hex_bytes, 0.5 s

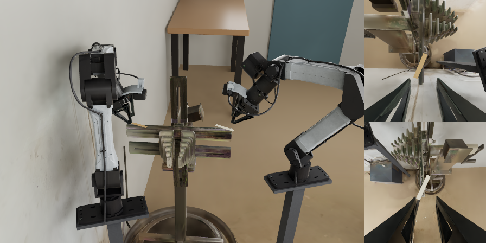R 181 636 1096, -55 83 11, 13 -5 99, 40. L -184 646 1118, 41 91 -3, -6 -1 -100, 49. Camera 1763, 0 51 86, 100 0 0

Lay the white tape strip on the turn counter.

8028027FB7FD7F07E699F8057FE7FC8017FF814841
